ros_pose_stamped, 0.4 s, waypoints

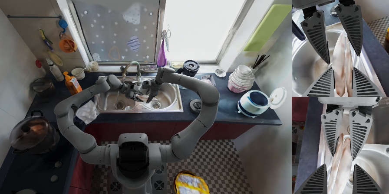R 505 -87 310, 7 29 -95, 100 3 8, 69. L 514 -45 297, 8 -65 -75, -95 18 -25, 45. Camera -195 -36 1329, 57 -3 -82, -2 -100 2
right_pose: {position: {x: 0.5053, y: -0.0872, z: 0.3095}, orientation: {x: -0.684, y: -0.713, z: -0.132, w: 0.076}}
right_gripper: {position: 0.0692}
left_pose: {position: {x: 0.5141, y: -0.0445, z: 0.2972}, orientation: {x: 0.566, y: -0.746, z: 0.303, w: 0.177}}
left_gripper: {position: 0.0448}

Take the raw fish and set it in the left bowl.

right_pose: {position: {x: 0.5020, y: -0.1172, z: 0.3360}, orientation: {x: -0.688, y: -0.709, z: -0.134, w: 0.075}}
right_gripper: {position: 0.0703}
left_pose: {position: {x: 0.5120, y: -0.0053, z: 0.2959}, orientation: {x: 0.599, y: -0.718, z: 0.300, w: 0.189}}
left_gripper: {position: 0.0404}
